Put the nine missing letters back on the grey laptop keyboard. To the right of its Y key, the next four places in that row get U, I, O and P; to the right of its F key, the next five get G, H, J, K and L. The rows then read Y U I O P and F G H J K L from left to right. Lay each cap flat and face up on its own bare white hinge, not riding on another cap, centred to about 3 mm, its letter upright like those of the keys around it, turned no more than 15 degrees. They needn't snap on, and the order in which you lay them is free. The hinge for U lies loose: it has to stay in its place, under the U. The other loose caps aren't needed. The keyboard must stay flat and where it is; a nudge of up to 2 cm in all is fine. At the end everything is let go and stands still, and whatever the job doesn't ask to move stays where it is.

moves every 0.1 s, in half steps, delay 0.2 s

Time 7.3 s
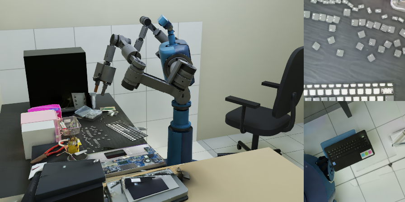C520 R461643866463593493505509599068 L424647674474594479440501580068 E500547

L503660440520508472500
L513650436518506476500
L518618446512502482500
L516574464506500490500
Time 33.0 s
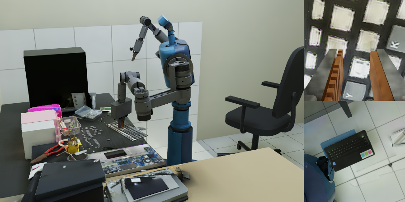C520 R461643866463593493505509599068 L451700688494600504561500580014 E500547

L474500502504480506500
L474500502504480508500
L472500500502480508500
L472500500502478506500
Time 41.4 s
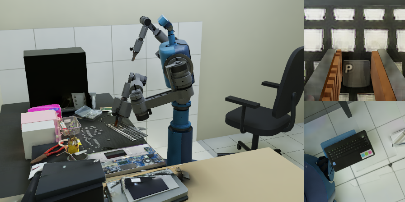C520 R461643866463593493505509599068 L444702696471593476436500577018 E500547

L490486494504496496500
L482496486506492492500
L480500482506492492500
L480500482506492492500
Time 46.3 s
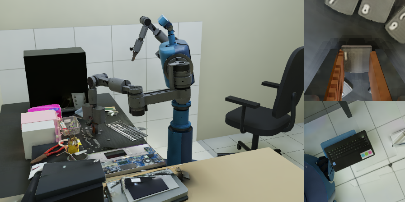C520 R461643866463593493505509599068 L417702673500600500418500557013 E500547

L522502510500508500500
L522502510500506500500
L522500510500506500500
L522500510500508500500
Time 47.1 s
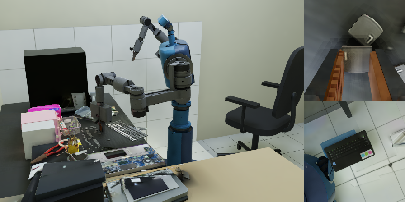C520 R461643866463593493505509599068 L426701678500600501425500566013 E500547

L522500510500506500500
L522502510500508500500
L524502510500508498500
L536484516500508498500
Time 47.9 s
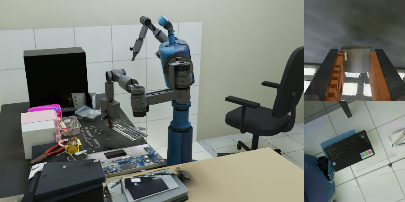C520 R461643866463593493505509599068 L440697685500600500433500574013 E500547

L552464524500508500500
L528482514
L506498504
L500502500
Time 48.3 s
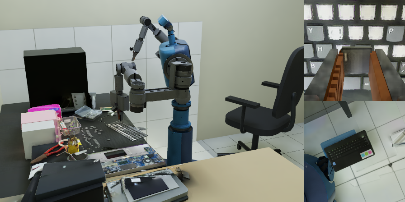C520 R461643866463593493505509599068 L451689690500600501437500577013 E500547

hold
L500512500
L500524500
L498528500
L498526502
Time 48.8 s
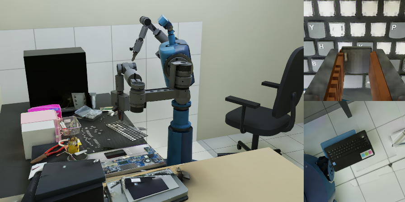C520 R461643866463593493505509599068 L452690690500600500437500578013 E500547

L500528502
L500528500
L500528500
L500530502500498500500
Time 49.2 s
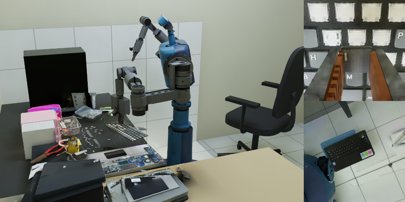C520 R461643866463593493505509599068 L452696690500600500437500577013 E500547

L500520502
L500514500
L500514500
L500512500
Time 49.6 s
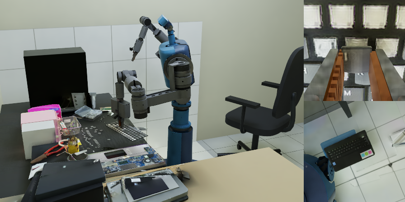C520 R461643866463593493505509599068 L452701690500600500436500577013 E500547

L500508500
L500504500500500500514
L500500500500500500509
L500490500
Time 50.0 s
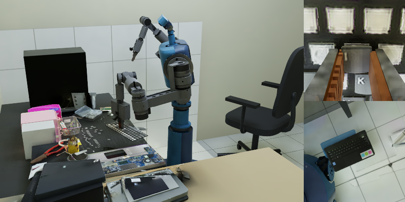C520 R461643866463593493505509599068 L452703690500600500436500577018 E500547

L500480500
L490486496500488500500
L482496490500474500500
L478500488500470500500
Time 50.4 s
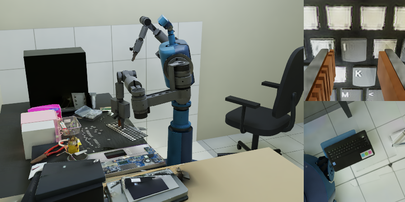C520 R461643866463593493505509599068 L451700691500600500435500576023 E500547

L478500488500470500500
L478500490500472500500
L478500490500472500500
L478500490500470500500
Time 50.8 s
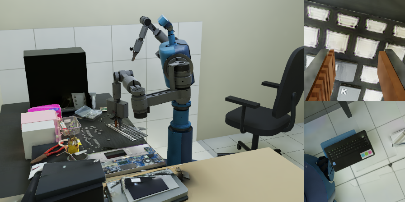C520 R461643866463593493505509599068 L447700688500600500420500560023 E500547

L478500488500470500500
L478500488500472500500
L478500490500472500500
L478500490500470500500
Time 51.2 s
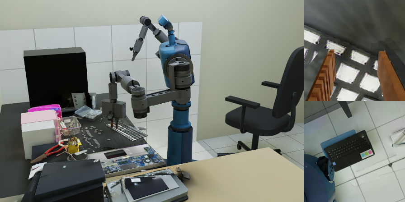C520 R461643866463593493505509599068 L442700685500600500408500540023 E500547

L480500490500470500500
L480498488500470500500
L478500488500472500500
L456480478500472500500
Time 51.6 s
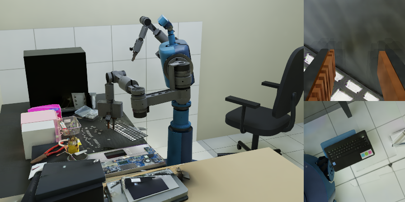C520 R461643866463593493505509599068 L438700683500600500402500518023 E500547

L436458469500470500500
L440456469500470500500
L450464476500470500500
L472482488500484500500
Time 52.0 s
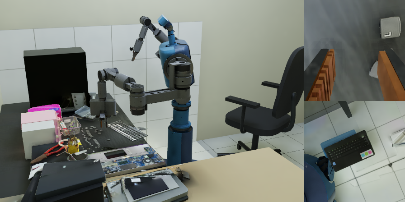C520 R461643866463593493505509599068 L427694678500600500400500496023 E500547

L494496498
hold
hold
hold
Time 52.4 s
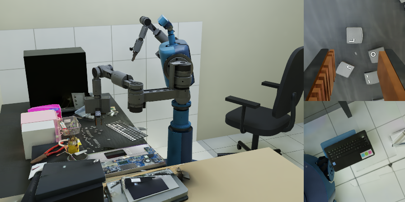C520 R461643866463593493505509599068 L422691676499600500401499486023 E500547

hold
L500512500
L500524500502498500500
L500528500
L500526500
L500528502
L500528500500498498500
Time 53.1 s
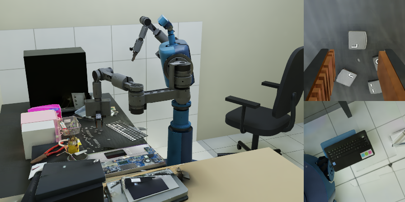C520 R461643866463593493505509599068 L423695676500600501401500486023 E500547

L500528500
L500530500
L500516500
L500510500
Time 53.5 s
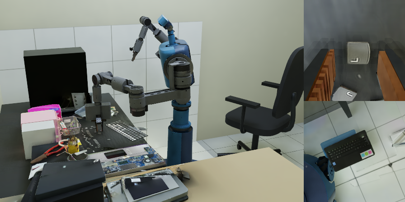C520 R461643866463593493505509599068 L423701676501600501401501484023 E500547

L498514500
L498512500
L500508502
L500504502500500500487
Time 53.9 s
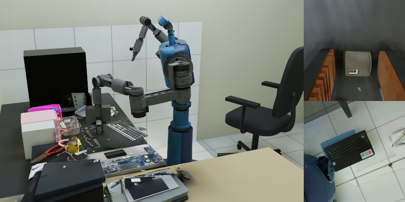C520 R461643866463593493505509599068 L423704676501600501401501484023 E500547

L500502500500500500487
L500502500500500500495
hold
hold
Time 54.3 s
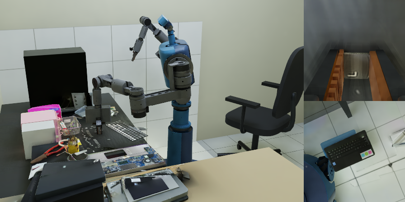C520 R461643866463593493505509599068 L422704676500600500401500484013 E500547

hold
L500490500500500500506
L500478500
L508484506500516500500
L516496512500534500500
L520500514500538500500
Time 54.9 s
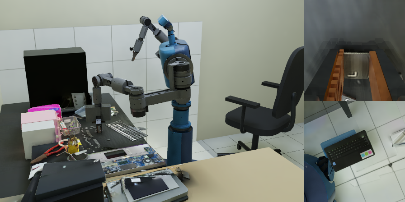C520 R461643866463593493505509599068 L423702676500600501401500487013 E500547

L520500514500538500500
L520500516500538500500
L520500516500538500500
L520500514500538500500
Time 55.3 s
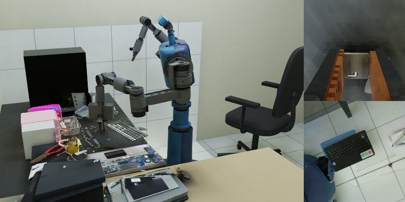C520 R461643866463593493505509599068 L427702680500600501401500516013 E500547

L520500514500538500500
L518500514500538500500
L518500514500536500500
L520500514500536500500
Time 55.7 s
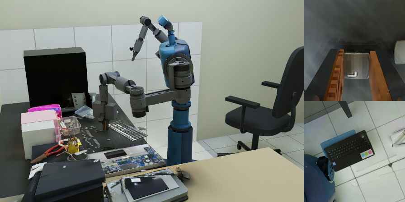C520 R461643866463593493505509599068 L431701683501600501410500544013 E500547

L520500516500538500500
L526490520500538500500
L530480524500538500500
L536472528500538500500
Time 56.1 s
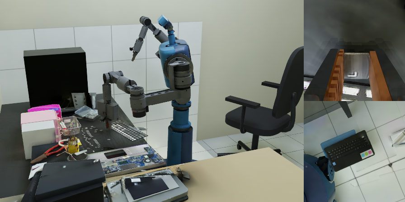C520 R461643866463593493505509599068 L435701686501600501426500568013 E500547

L542468532500538500500
L542466534500538500500
L542466534500538500500
L538470528500540500500
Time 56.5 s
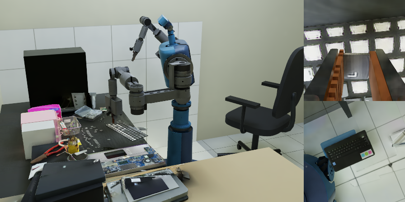C520 R461643866463593493505509599068 L443695692501600501449500586013 E500547

L532476524500540500500
L516488514500564500500
L504496504500590500500
L500500500500594500500
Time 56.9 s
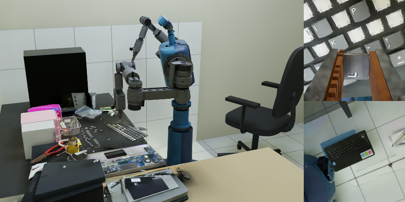C520 R461643866463593493505509599068 L450689698501600500481500598013 E500547

L500500500500596500500
L500500500500596500500
L500502500500594500500
L500502500500550500500
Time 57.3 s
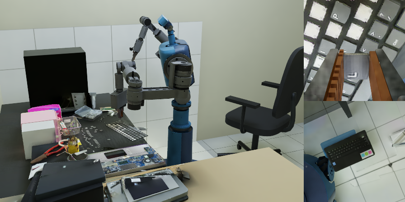C520 R461643866463593493505509599068 L451689698501600500553500585013 E500547

L500500500500508500500
hold
hold
L500512500
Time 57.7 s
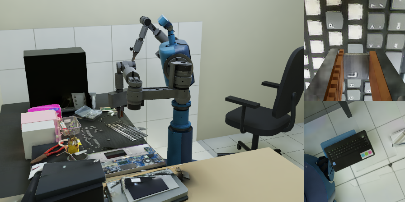C520 R461643866463593493505509599068 L451689698501600500577500564013 E500547

L498524502
L498530502
L500528502
L500528502
L500528502
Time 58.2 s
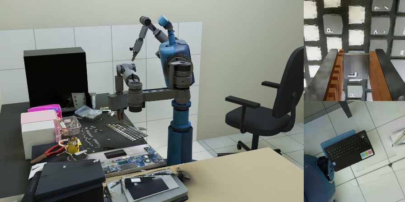C520 R461643866463593493505509599068 L451693698501600500577500564013 E500547

L500528500
L500528500
L500518502
L500512502
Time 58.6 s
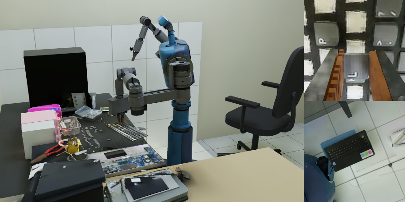C520 R461643866463593493505509599068 L451699699501600500577500564013 E500547

L498514500
L500512500
L500508500
L500504500500502500514
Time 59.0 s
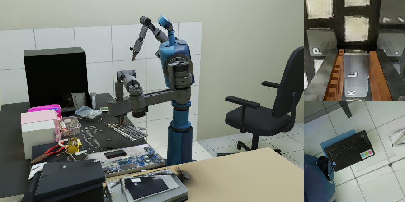C520 R461643866463593493505509599068 L450702699501600500577500564013 E500547

L500500500500502500506
L500490500
L500480500
L490486496500502500500
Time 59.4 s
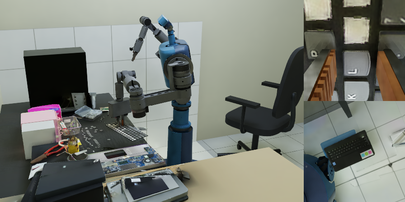C520 R461643866463593493505509599068 L450703699500600500577500564021 E500547

L480496490500506500500
L478500488
L478500488500504500500
L478500488500506500500
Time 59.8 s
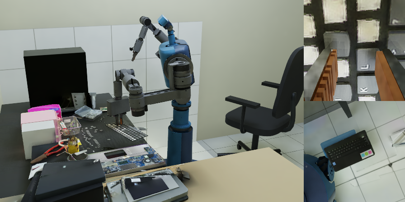C520 R461643866463593493505509599068 L448700698500600500579500561020 E500547

L478500488500506500500
L476500488500506500500
L476500488
L478500488500504500500
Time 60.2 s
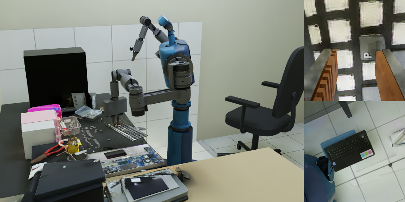C520 R461643866463593493505509599068 L443700695500600499582500558020 E500547

L478500488500506500500
L478500488500506500500
L478500488500506500500
L478500488500506500500
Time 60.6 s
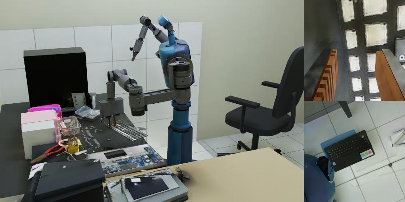C520 R461643866463593493505509599068 L438700692500600499584500554020 E500547

L476500488
L476500488500504500500
L478498490500506500500
L478498490500506500500
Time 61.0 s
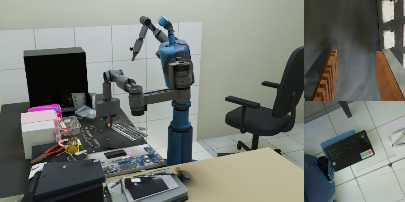C520 R461643866463593493505509599068 L433700689500600499586500551020 E500547

L478500488502506500500
L458480478500506500500
L436458465
L438456467500504500500
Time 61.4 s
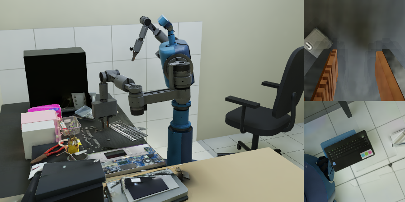C520 R461643866463593493505509599068 L428699687500600500588500547020 E500547

L448462474502506500500
L472480488
L494496498
hold
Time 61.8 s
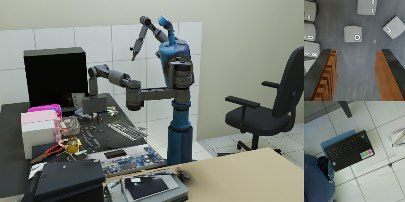C520 R461643866463593493505509599068 L416691680500600500590500543020 E500547

hold
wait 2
L500512500
L500524500
L500530500
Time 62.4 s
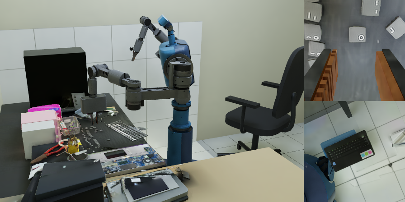C520 R461643866463593493505509599068 L416691680500600500590500543020 E500547

L500528500498498498500
L500528500
L500528502
L500528500
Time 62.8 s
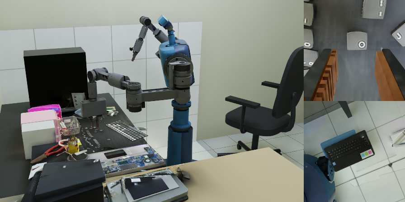C520 R461643866463593493505509599068 L416697680501600500590500544020 E500547

L500528500
L500522500
L500518500
L500512500
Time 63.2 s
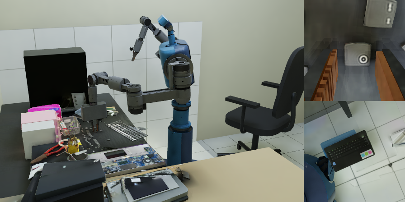C520 R461643866463593493505509599068 L416703680501600499590499544020 E500547

L500508500
L500504500500500500490
L500502500500502500490
hold
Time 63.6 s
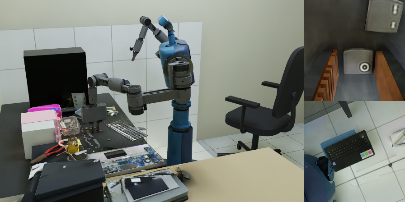C520 R461643866463593493505509599068 L416704680500600499590500544017 E500547

hold
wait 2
L502492502500500500506
L500480502
L508486504502514500500
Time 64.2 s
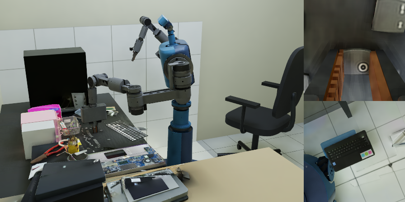C520 R461643866463593493505509599068 L416704680500600499590500544013 E500547

L520498508502530500500
L522500508500534500500
L522500508498534500500
L522500508500534500500
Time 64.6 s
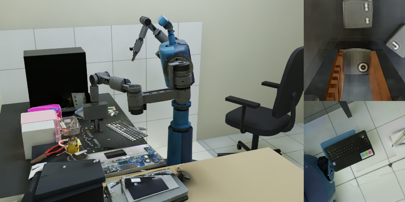C520 R461643866463593493505509599068 L418702682500600500595500530013 E500547

L520500508500536500500
L520500508500534500500
L522500508500534500500
L522500508500534500500
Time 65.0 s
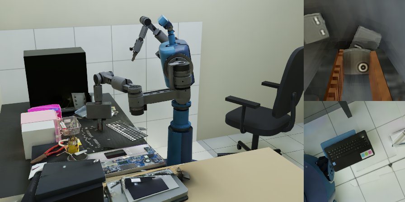C520 R461643866463593493505509599068 L423702684500600500600500504013 E500547

L522500508500534500500
L522502508500534498500
L522502508500534500500
L528490510500534500500
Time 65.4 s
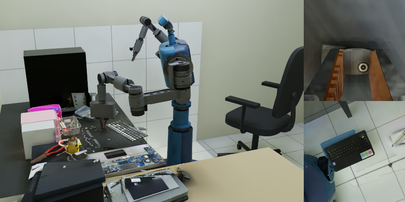C520 R461643866463593493505509599068 L428702686500600500597500477013 E500547

L534478512500534500500
L542472518500534500500
L550468520500536500500
L550466520500536500500
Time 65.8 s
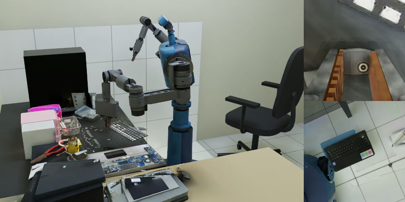C520 R461643866463593493505509599068 L434699688500600500588500453013 E500547

L550466518500534500500
L544472516500534500500
L538476514500536500500
L518488508500518500500
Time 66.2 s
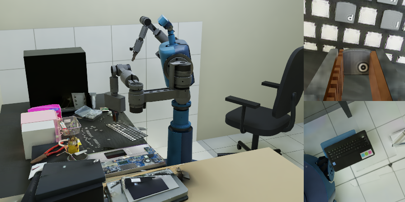C520 R461643866463593493505509599068 L445692693500600500572500431013 E500547

L504498502
hold
hold
L500512500
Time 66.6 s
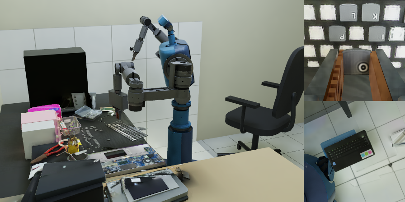C520 R461643866463593493505509599068 L449689694500600500564501423013 E500547

L498524500
L500528500
L500528500
L500528500
L500528500
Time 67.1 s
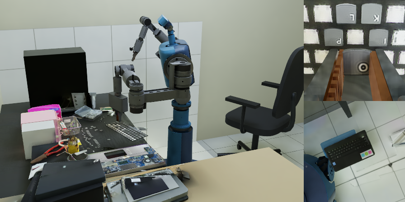C520 R461643866463593493505509599068 L449694694500600500564500423013 E500547

L500528502
L500526502
L500522500
L500518500
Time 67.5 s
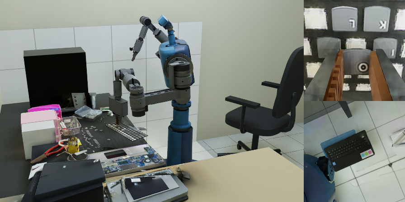C520 R461643866463593493505509599068 L448699694500600500564500423013 E500547

L500514500
L500508500
L500504500500502498514
L500500500500502498506
